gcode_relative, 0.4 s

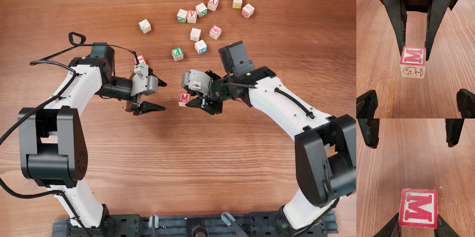R 339 1 124, 7 73 -68, 99 -12 -2, 29. L 341 80 142, -6 -90 -43, -100 6 1, 67. Camera 30 19 905, 31 2 -95, -2 -100 -3

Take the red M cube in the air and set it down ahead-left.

T1 G91 G1 X0.3 Y1.0 Z0.7 A-0.1 B0.0 C-0.2 S0.0
T2 G91 G1 X-0.4 Y0.0 Z0.1 A0.0 B0.0 C0.0 S66.0
